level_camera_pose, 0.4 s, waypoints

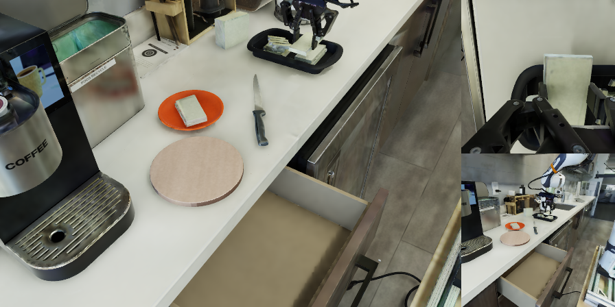R 161 504 933, -2 100 2, -82 -3 57, 46. Camera 790, -3 68 73, 100 5 0
R540626483498600502418497557046

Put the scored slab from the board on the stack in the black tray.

R546629496500600500418500557007
